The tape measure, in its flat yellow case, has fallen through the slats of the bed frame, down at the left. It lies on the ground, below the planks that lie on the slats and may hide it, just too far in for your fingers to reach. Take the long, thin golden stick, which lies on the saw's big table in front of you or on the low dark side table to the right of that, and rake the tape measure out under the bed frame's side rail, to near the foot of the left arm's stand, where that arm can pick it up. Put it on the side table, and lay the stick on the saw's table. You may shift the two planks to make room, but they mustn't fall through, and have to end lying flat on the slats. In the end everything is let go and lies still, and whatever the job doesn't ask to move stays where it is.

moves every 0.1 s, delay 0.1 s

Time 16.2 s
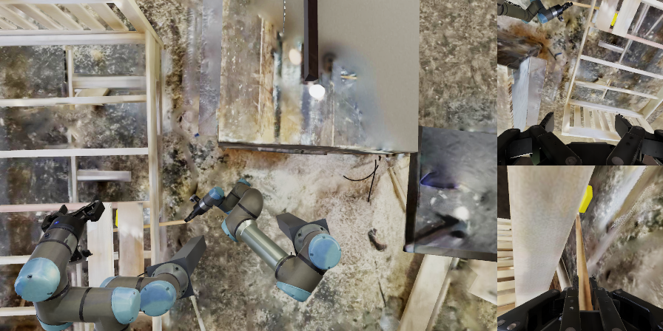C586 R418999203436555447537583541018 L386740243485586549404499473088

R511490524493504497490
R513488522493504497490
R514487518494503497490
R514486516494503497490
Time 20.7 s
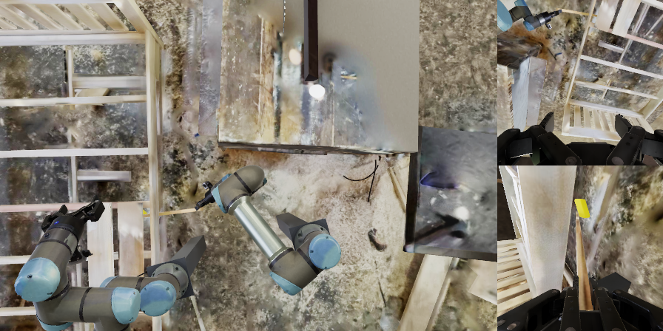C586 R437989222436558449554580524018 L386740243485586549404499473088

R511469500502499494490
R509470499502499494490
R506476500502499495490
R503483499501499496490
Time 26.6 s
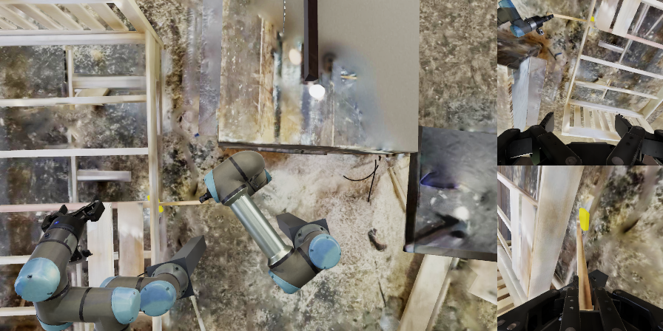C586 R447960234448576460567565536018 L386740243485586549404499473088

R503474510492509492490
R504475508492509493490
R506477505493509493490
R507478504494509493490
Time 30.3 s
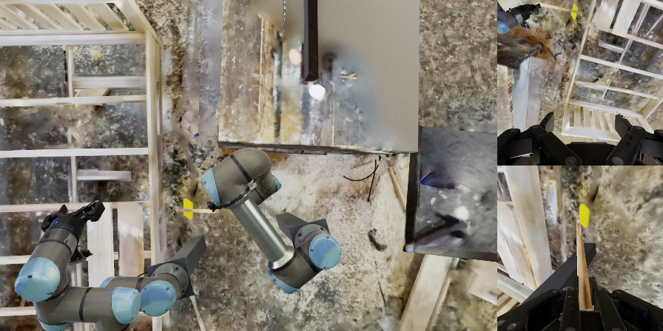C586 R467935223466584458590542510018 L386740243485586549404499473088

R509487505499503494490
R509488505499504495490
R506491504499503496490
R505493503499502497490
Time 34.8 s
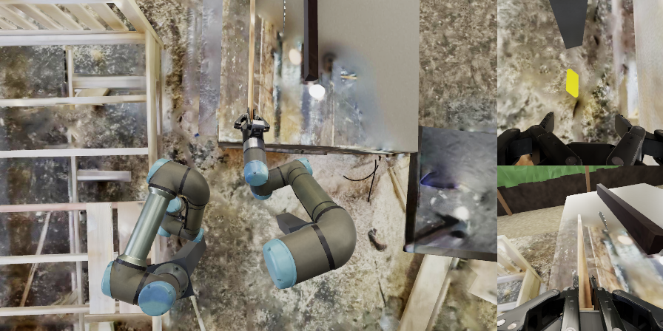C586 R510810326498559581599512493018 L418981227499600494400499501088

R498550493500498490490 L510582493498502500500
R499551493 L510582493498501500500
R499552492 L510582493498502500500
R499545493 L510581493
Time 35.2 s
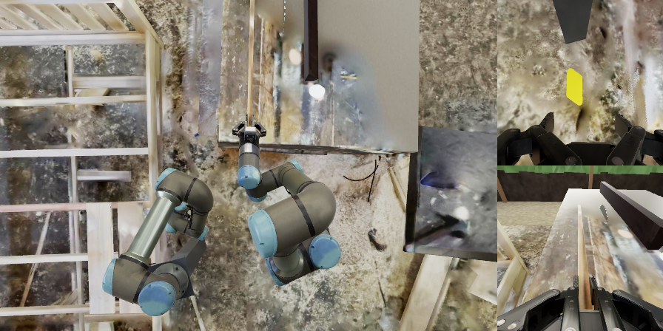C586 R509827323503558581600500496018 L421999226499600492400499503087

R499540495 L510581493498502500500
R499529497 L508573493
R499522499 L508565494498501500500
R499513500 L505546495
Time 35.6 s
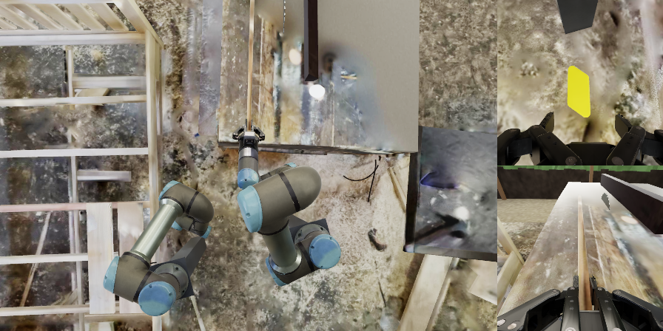C586 R509841322503558581600500496018 L425999224499600491400499505087

R500509500 L504533496
R500504500499500500535 L501515497
R500502500499500500535 L501506498
R500501500499500500535
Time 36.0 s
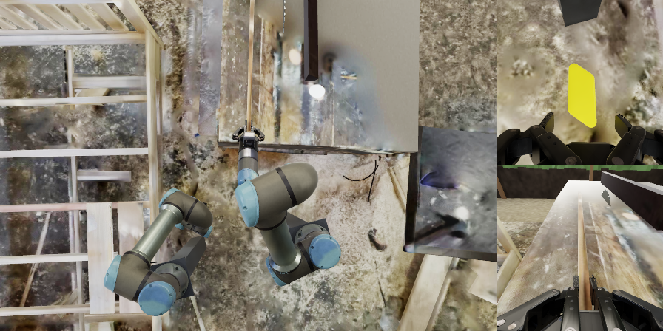C586 R509844322503559581600500496023 L426999223499599490400499505087

R500500500500499501524
R500500500500499501511
hold
hold
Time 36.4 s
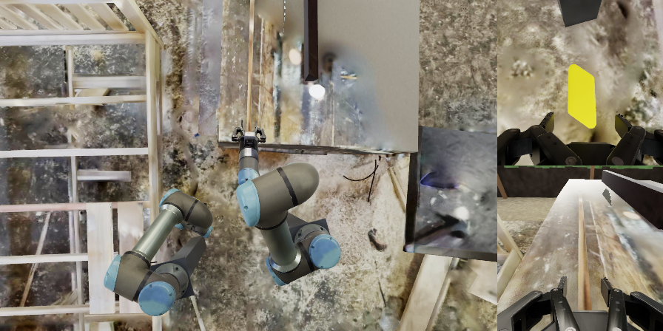C586 R509844322502559581600501497053 L426999223499599490400499505087

hold
R500495498 L500506500499500500500
R500489496 L500512499
R499477492 L500525497497500500500
R499468490 L499532494497499501500
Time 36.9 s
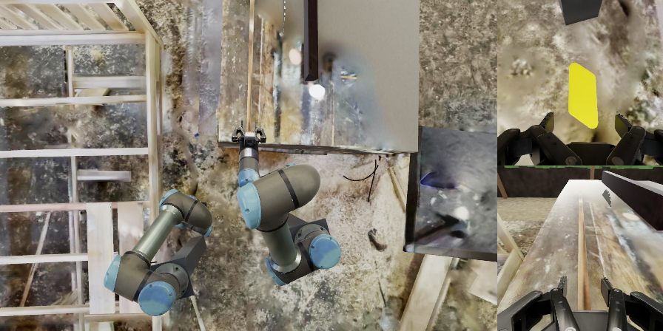C586 R509841321502559581600500497053 L427999223499599489400499505087

R499462488 L499535494497499501500
R500462488 L498532493
R500470490 L498528494
R500478493 L499526494
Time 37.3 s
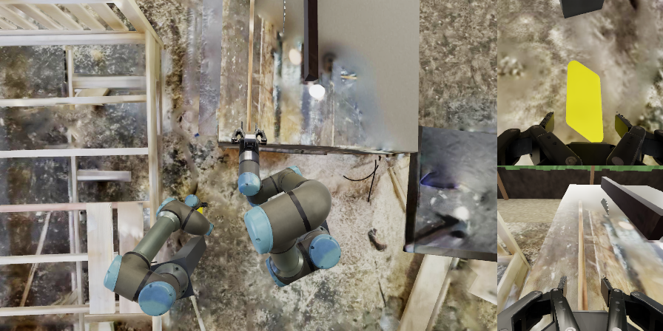C586 R509829317502559581600500497053 L427999222498599486400499504087

R500490496 L499520495
R499496498 L498517495
L498511496
L498508496
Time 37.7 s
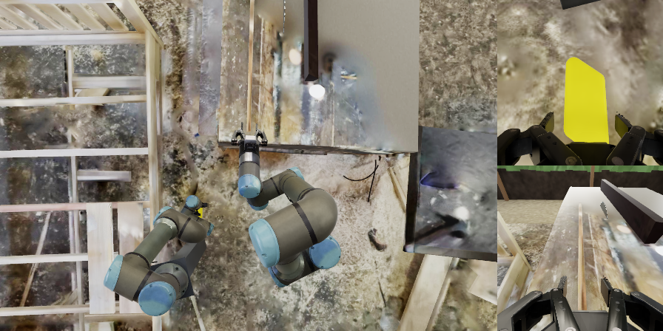C586 R509825315502559581600500497053 L427999221498599486400499504087

L499504497499500500460
L499503498499500500460
L499502498499500500460
L498501498500500500460
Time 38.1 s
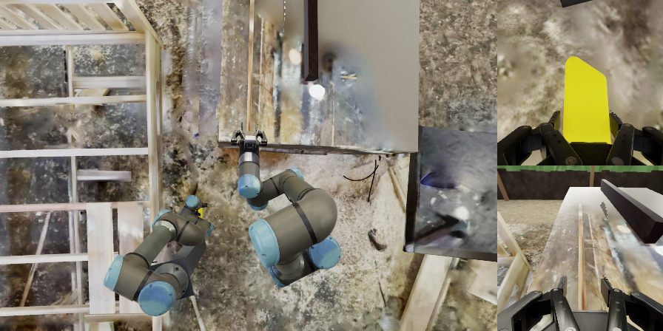C586 R509825315502559581600501497053 L427999221498599485400499504067

L498499498500500500460
L500500501500500500460
L498499498499500500460
hold
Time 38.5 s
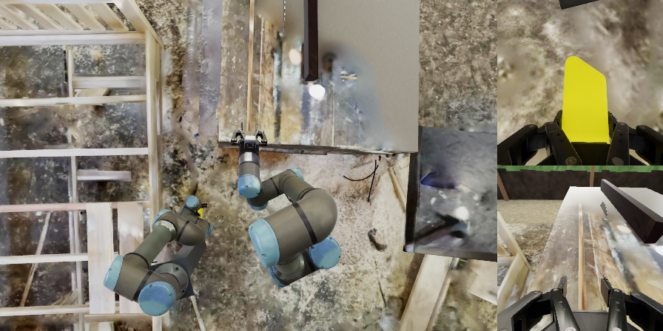C586 R509825315502559581600500497053 L426999220498599485400499504062

hold
hold
hold
L500495500
L500489501
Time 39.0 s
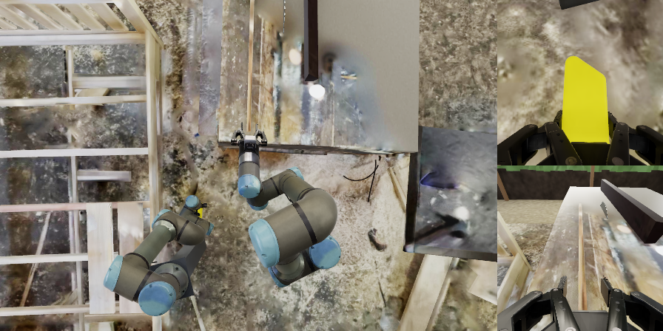C586 R509825315502559581600500497053 L426999220498599485400499504062

L501475503
L501465506
L503448509500497500490
L504438512501495500490
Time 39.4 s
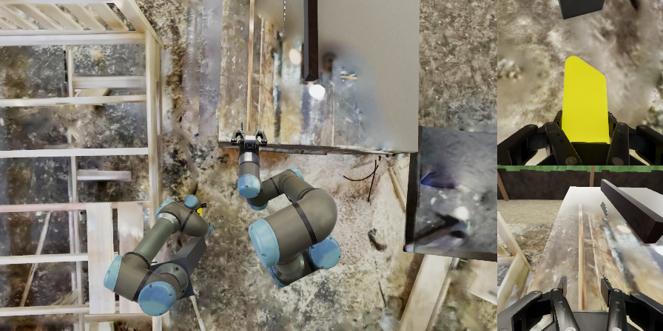C586 R509825315502559581600500497053 L426999221498599485400499504062

L507427514501493500490
L508424516500492500490
L508421516500491499490
L509420518500490499490
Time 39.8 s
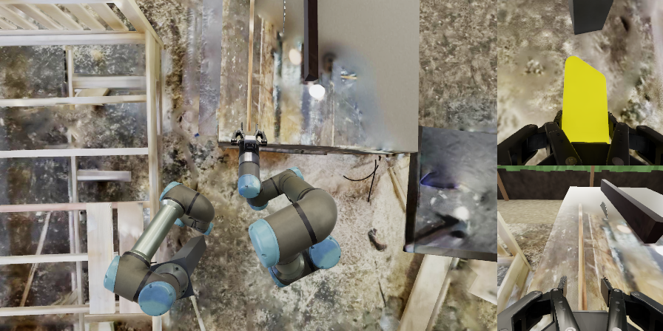C586 R509825315502559581600500497053 L428999225500599485400499495062

L509419517500490499490
L510419518500490500490
L509419517500490500490
L509419517500490500490
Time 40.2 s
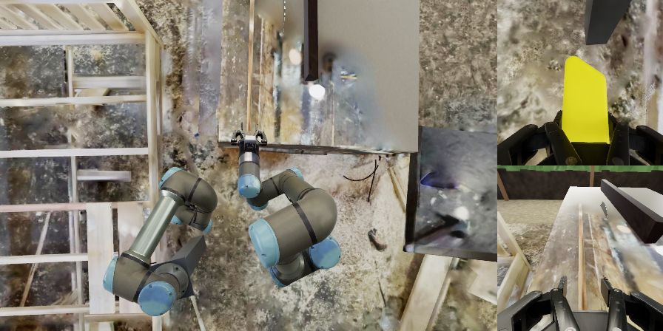C586 R509825315502559581600500497053 L431999231502599485401500483062

L509419517499490499490
L509419517500490499490
L509420517500491499490
L509420517500491500490
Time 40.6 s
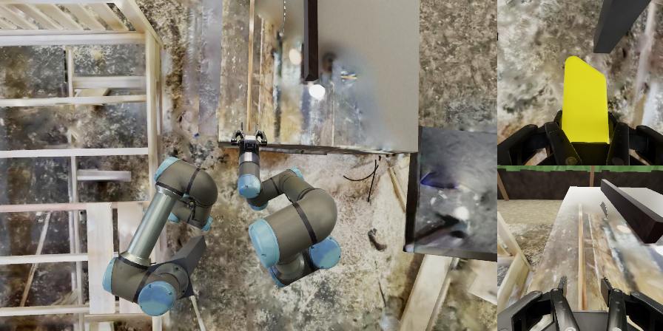C586 R509825315502559581600500497053 L434979237505599485404500471062

R497501496500503504535 L509420517499490500490
R494502492499505508535 L509419516499490500490
R486504481497511519534 L508419516500490499490
R481505474496514526520 L508419516500490499490
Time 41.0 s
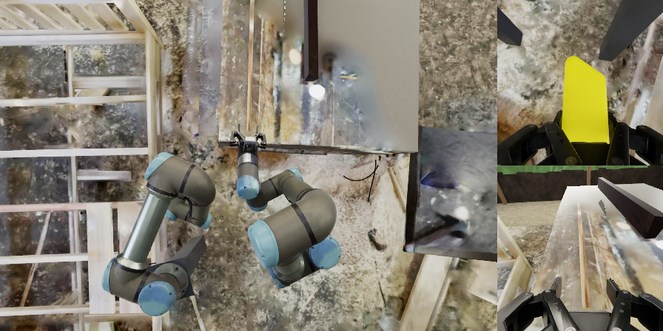C586 R507826313502560580599507492074 L438950243507599485408500460062

R473505463494520536507 L508419516500490500490
R470506459493523540500 L509419516499490500490
R466506454491526544500 L509419516499490500490
R466507454489526544500 L510419516499490499490
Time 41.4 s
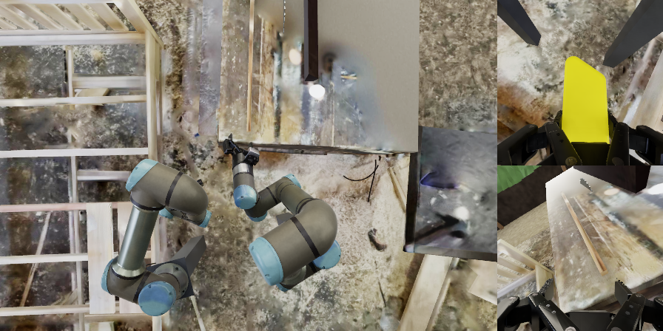C586 R498828301494566575582546467088 L440920249509599485414500449062

R466506452487526543500 L509419516500490500490
R467505452485526542500 L508420516500490500490
R467504452484527541500 L508419516500490500490
R468504453482527541500 L509419516499490499490
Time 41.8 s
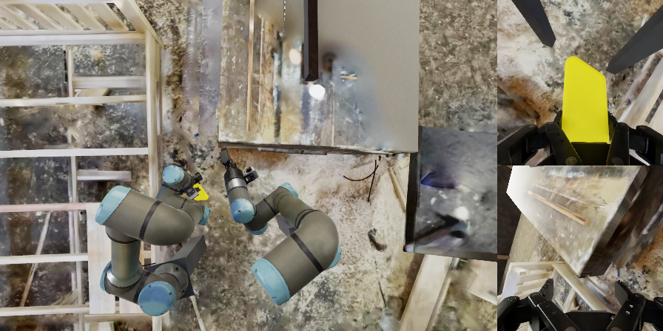C586 R486830283480571567533569436088 L443891254511598486421500438062

R468504453480527540500 L509419516499490499490
R469504453479526540500 L509419517499489500490
R470504454477526539500 L508427515500490500490
R471504455476525538500 L507435513500492500490
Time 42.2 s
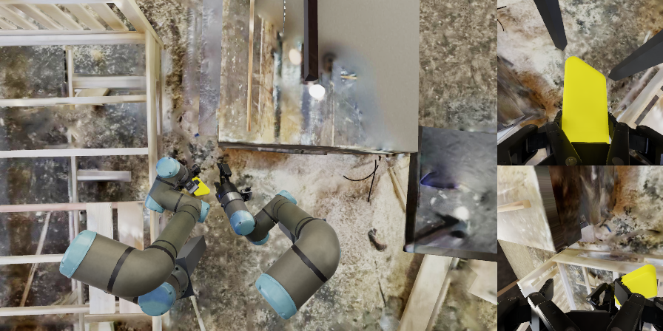C586 R475832266465574557476552418088 L446863260513598486430500429062

R475504461477522533500 L506455509500495500490
R479503466479519528500 L504467507499496500490
R486502476485513520500 L502486503
R490501483489509514500 L501493502
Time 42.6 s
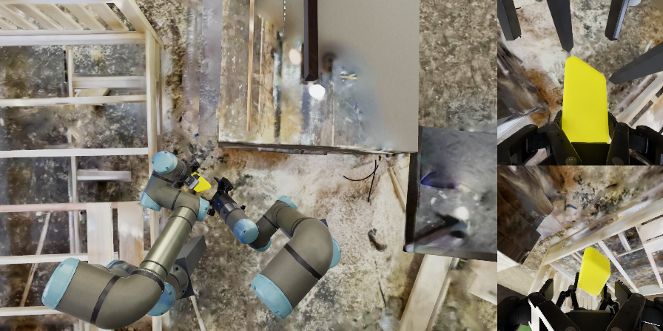C586 R466833253450572548440511421088 L448847263514598487435499424062

R496501492495504506500
R498500496498502502500
hold
hold
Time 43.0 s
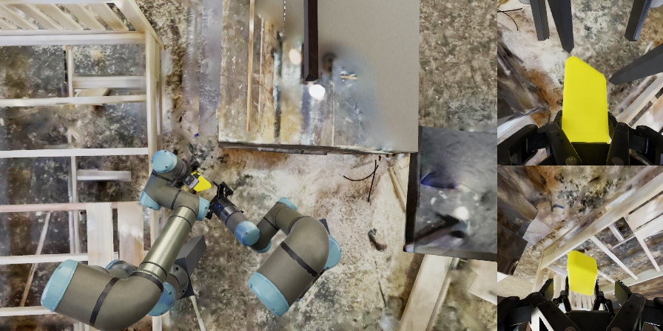C586 R465833249447571546435501424088 L448846263514598487435499424062

hold
hold
R496503504
R493506507
R486514513499501500500
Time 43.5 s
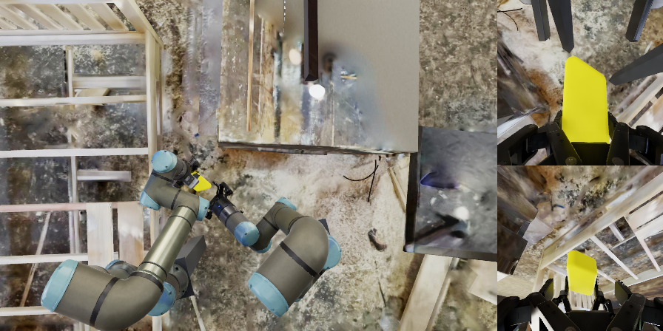C586 R464834250447571546435501424088 L448846263514598487435499424062

R482518516
R481521518498501500500
R483521515
R486518512
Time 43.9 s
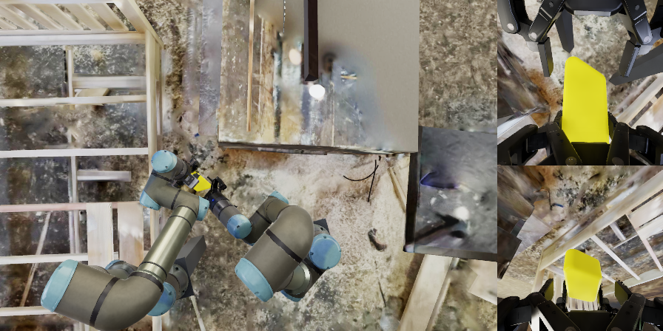C586 R458840255447571546435500424088 L448846263514598487435499424062

R488517510
R492511507
R495508505
R498504502500500500460
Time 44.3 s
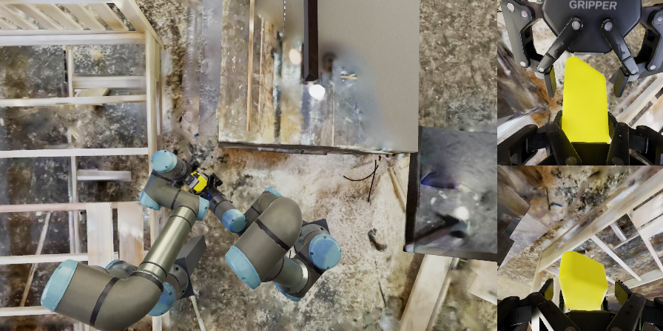C586 R454845259447572545435499424088 L448846263514598487435499424062

R499503501500500500460
R499501501500500500460
R499500501500500500460
R500500500500500500460
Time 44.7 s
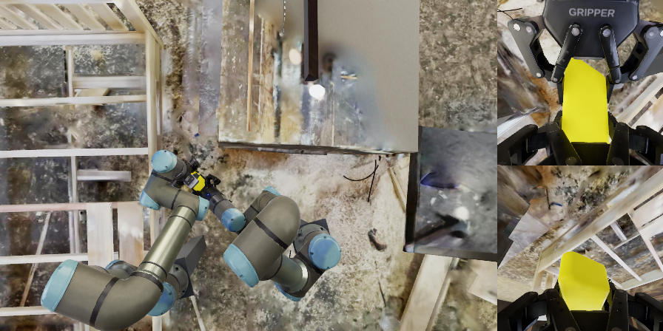C586 R453846259447572545434499424060 L448846263514598487435499424062

R500500500500500500460
R500500500500500500460
L501500500500500500526
L501499500500500500526
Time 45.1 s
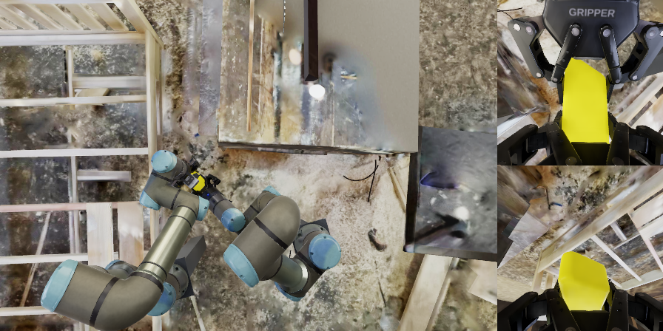C586 R453846259447572545434499424060 L448846263514598487435499424062

L501499500500500500526
L500499500500500500520
R506499501500502499490 L499494501500500500508
R512498502500504498490 L499489502
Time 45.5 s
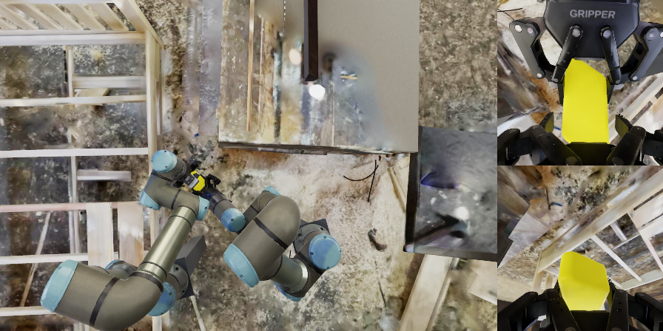C586 R453846259447572546434500425060 L448845263514598487436499424088

R533492506499510496490 L496475503
R549487509498515494490 L493467504
R568482512498521492490 L485456504
R574481512498524490490 L478454503
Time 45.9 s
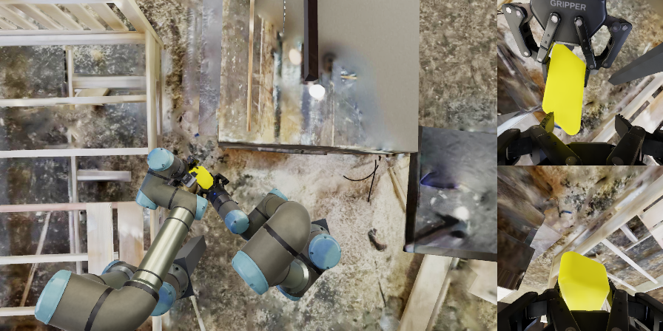C586 R466843262458575551425502434061 L446836264515598487436499424087

R580480512498525490490 L468451500
R580480511498525490490 L462451499
R581481509498524490490 L461455498
R580482508498525490490 L463459498
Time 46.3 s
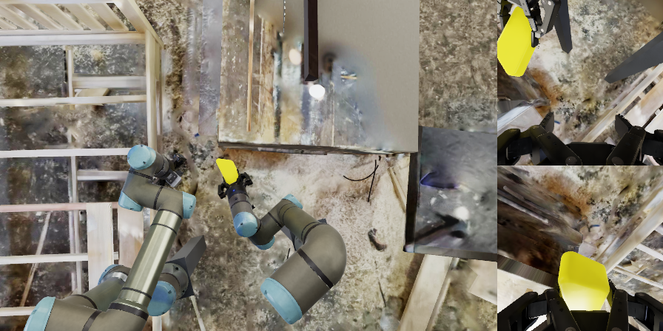C586 R494836267485580558409512460061 L435819264515598487436499423087

R581484507497525490490 L473471498
R581486506496525491490 L480478499
R583488504495525491490 L491490499
R583490503494525491490 L496495500
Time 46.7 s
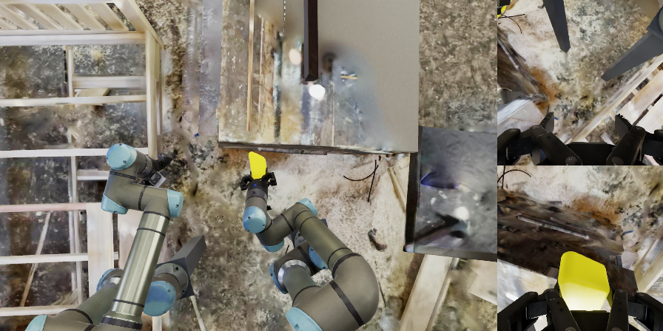C586 R523830270513582555403522488061 L426809264515598487436499423087

R583492501494526490490 L500500499
R582494499493526491490 L500501500
R582495498494526492490
R582496497494525493490
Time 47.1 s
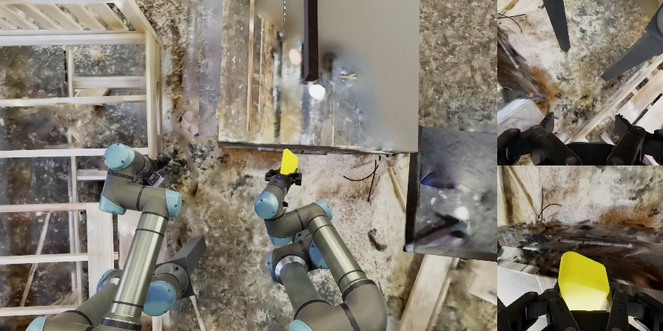C586 R553828271538583540408534517061 L426808264515598487436499423087

R582499495495524492490
R582501493494524493490
R581504491495524493490
R581505491496523494490
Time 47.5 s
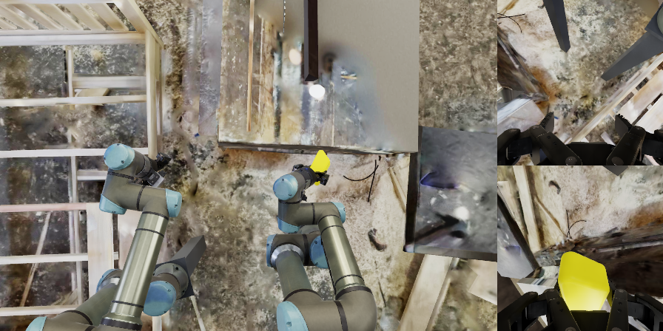C586 R582827270555581520420544542061 L426808264515598487436499423087

R581507490498522494490
R581509489499521495490
R580512487502520496490
R579513487504518496490
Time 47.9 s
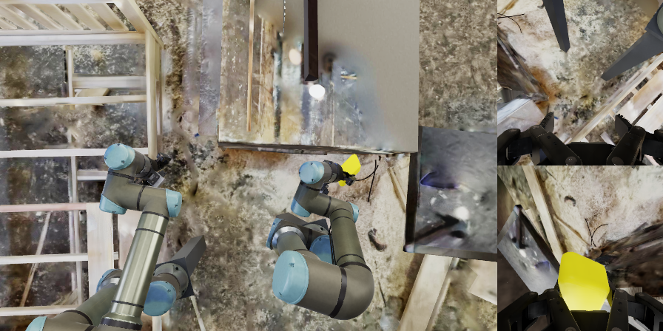C586 R612830267564577502438550561061 L426808264514598487436499424087

R578515487508517496490
R577517487509516496490
R577519486512514497490
R577519486512513498490
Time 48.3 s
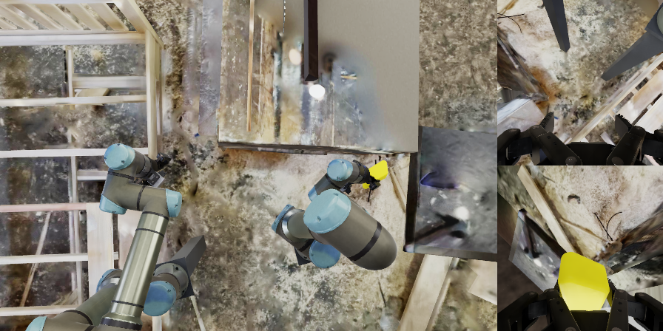C586 R640835263567574496455545577061 L426808264514598487436499424087

R577521484513512498490
R577522485513511498490
R575524483512510499490
R575524484512510500490
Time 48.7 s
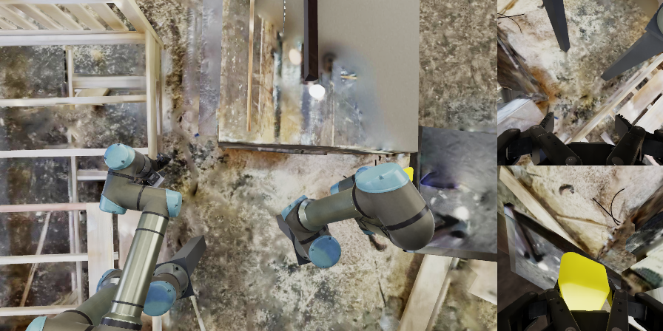C586 R668843259568573498468532589061 L426808264514598487436499424087

R575526483511510501490
R575526483511510501490
R574527482510510501490
R573528481510510501490
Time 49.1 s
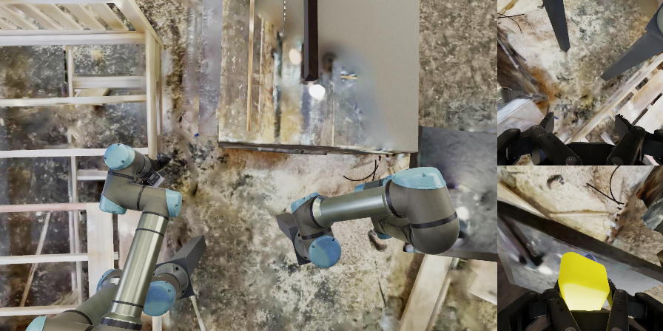C586 R695851253567574500480519596061 L426808264514598487436499424087

R572529480509510502490
R572529480509510502490
R569527481508509502490
R566527482508509502490
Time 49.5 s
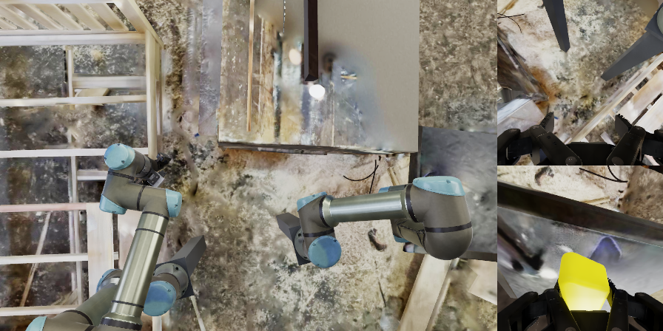C586 R722861247566575500492507599060 L426808264514598487436499424087

R550520486506507502490
R536515490504506501490
R515507496
R506504498
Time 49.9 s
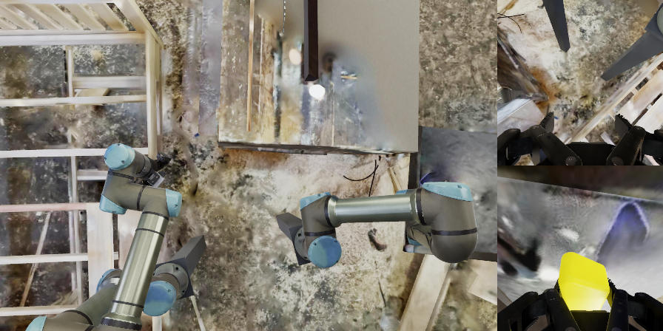C586 R739868243565576500500500600060 L426808264514598487436499424087

hold
hold
R499507500
R499513499500499500490
R499524499
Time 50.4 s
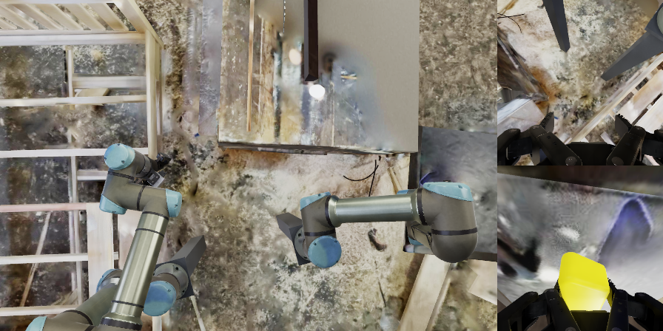C586 R740870242564576499501500600060 L426808264514598487436499424087

R499529499501498499490
R499529500
R500523500
R501514500
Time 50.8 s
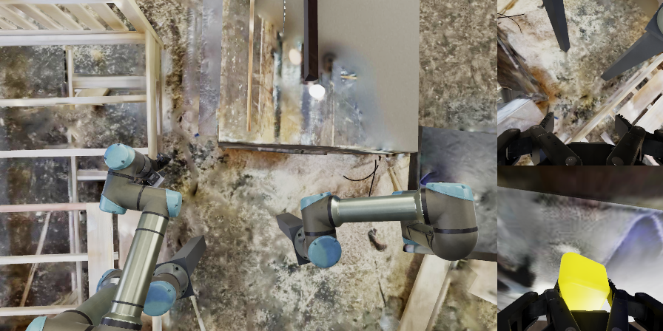C586 R739879242565576501499499600060 L426808264514598487436499424087

R501509500
R501504500500500500527
R501502500500500500528
R500501500500500500528
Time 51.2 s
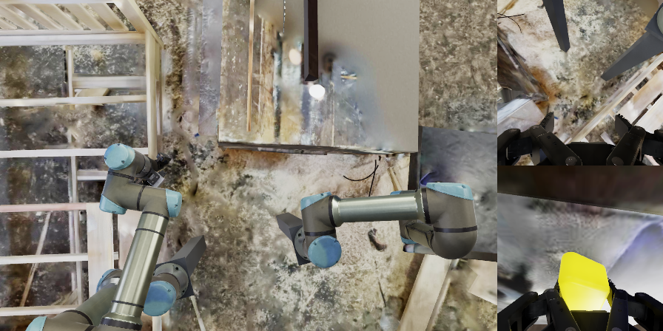C586 R739882242565576501499499600064 L426808264514598487436499424087

R500501500500500500520
R500501500500500500507
hold
hold
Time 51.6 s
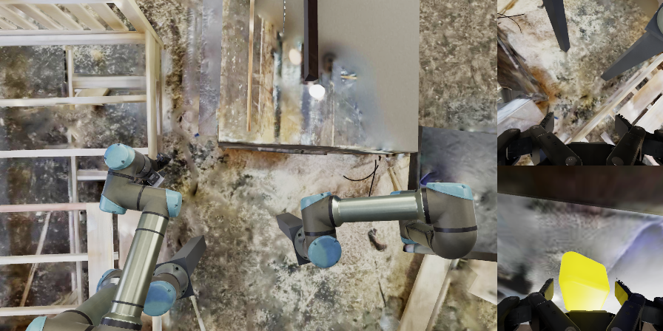C586 R739883242565576501499499600088 L426808264514598487436499424087

hold
R497494500
R494488501
R486473501
R482463501
R478449500
R479443500
